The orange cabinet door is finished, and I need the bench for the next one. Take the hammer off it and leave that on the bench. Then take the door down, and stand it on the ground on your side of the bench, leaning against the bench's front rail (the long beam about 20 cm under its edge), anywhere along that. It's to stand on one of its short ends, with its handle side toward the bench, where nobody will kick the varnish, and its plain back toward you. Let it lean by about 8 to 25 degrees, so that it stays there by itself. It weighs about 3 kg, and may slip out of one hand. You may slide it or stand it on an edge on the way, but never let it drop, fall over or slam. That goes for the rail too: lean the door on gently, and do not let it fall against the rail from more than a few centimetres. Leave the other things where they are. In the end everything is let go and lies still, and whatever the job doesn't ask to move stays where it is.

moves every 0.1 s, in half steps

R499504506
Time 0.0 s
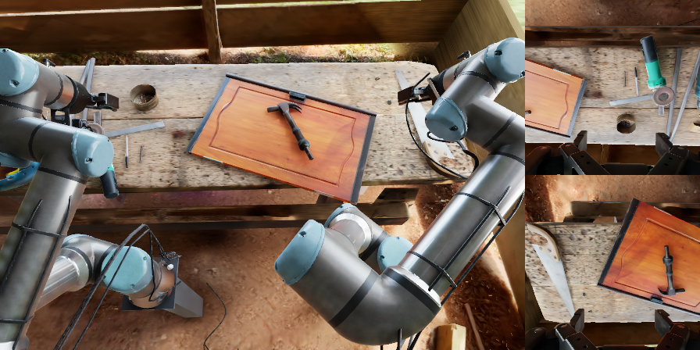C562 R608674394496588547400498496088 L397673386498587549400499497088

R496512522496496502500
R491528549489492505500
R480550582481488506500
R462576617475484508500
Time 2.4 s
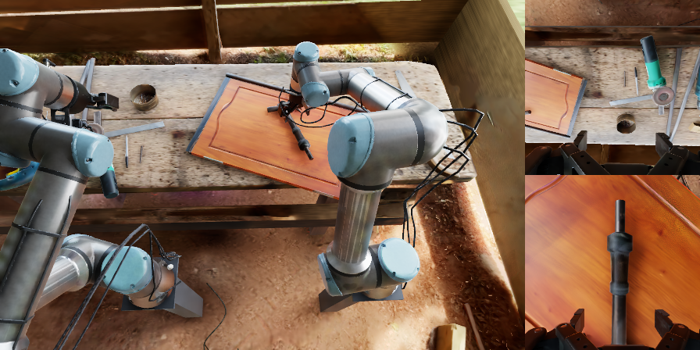C562 R537754442500600500407500464088 L397673386498587549400499497088

R498504502
hold
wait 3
R498508502
R498516502
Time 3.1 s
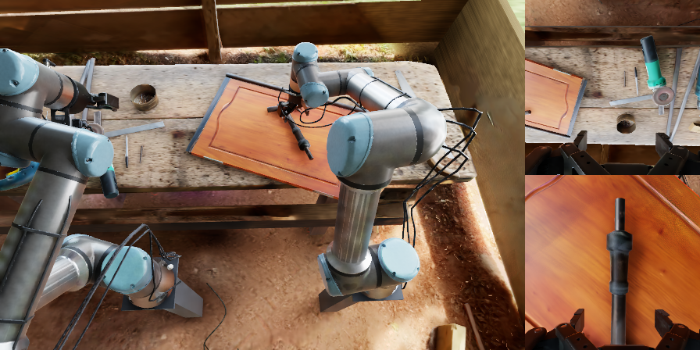C562 R537755443501600500407500463088 L397673386498587549400499497088

R496528502
R496536502
R496544500500500502487
R496548500500500502487
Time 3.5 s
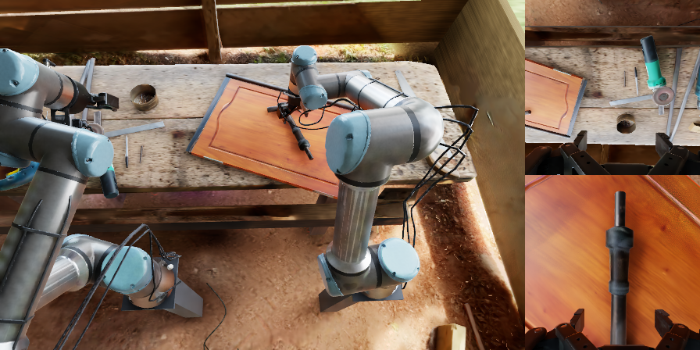C562 R537759443500600500407500463088 L397673386498587549400499497088

R496550500500500502475
R498550500500500500475
R498540498500500500482
R500534498498500500478
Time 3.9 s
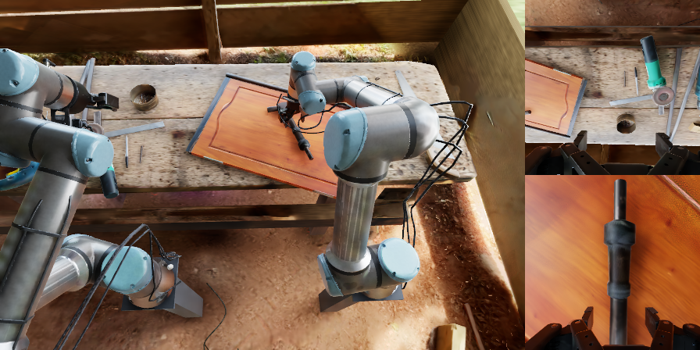C562 R536764443500600500407500463065 L397673386498587549400499497088

R500532498498500500485
R500524498498500500480
R500516498500500500480
R500510498500500500460
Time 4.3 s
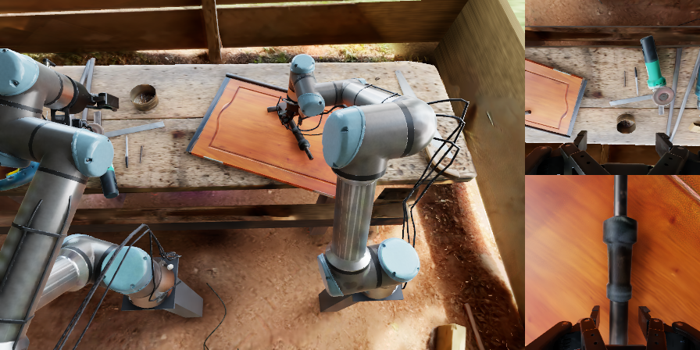C562 R536767443500600500407500463050 L397673386498587549400499497088

R500506498500500500460
R500504496500500500460
R500504496500500500460
R500502496500500500467
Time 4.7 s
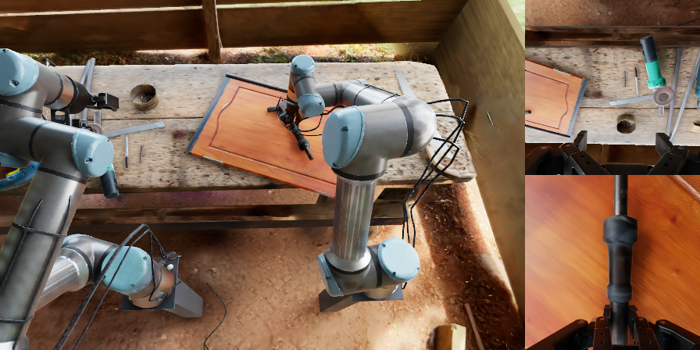C562 R536767443500600500407500463025 L397673386498587549400499497088

R500502498500500500475
R501496494498500500475
R501496494498500500475
R501496494
R501496494
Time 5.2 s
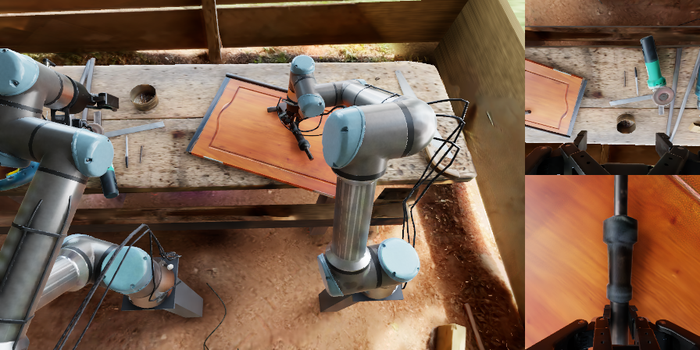C562 R536767443500600500407500463025 L397673386498587549400499497088

R500496496
R500496498
R500484498
R502474500
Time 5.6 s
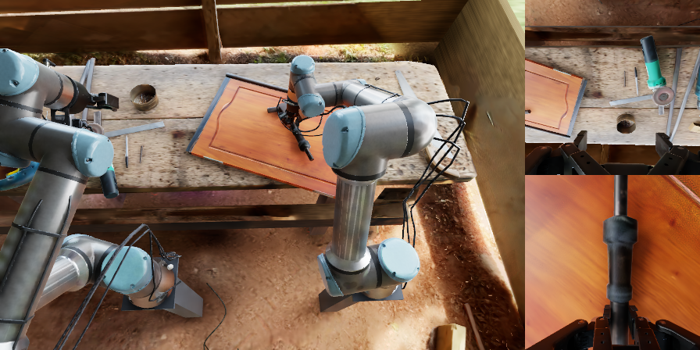C562 R536767442500600499407500463025 L397673386498587549400499497088

R507450507
R513428515
R516430520
R518438520
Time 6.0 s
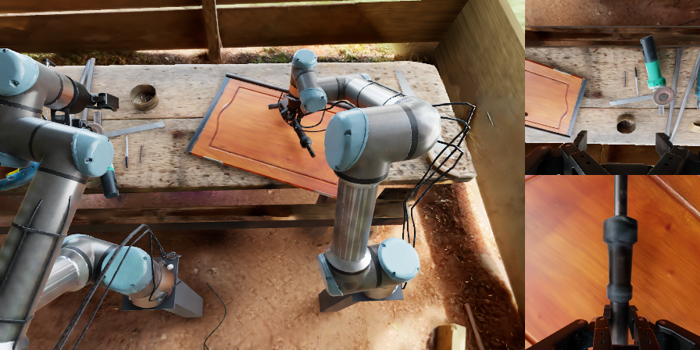C562 R537761443500600499407500463025 L397673386498587549400499497088

R514456517
R509472513
R505482509
R503488506
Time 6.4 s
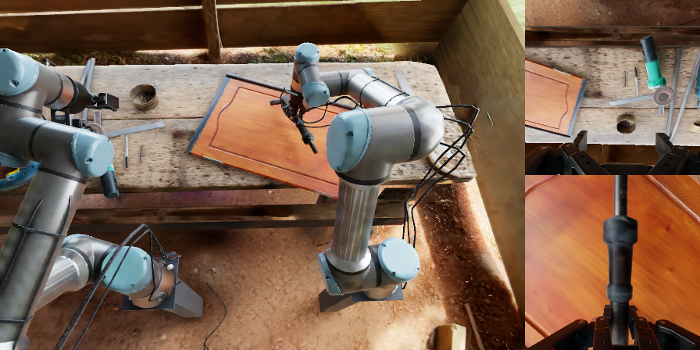C562 R539757444500600499407500463025 L397673386498587549400499497088

R502492504
R502494504
R500496504
hold
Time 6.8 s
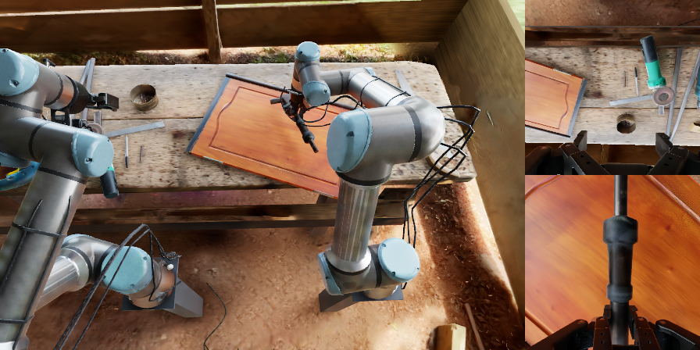C562 R539756445500600499407500463025 L397673386498587549400499497088

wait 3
R502502502
R509500515500494500490
R519500536500488500490
R534498560500480500490
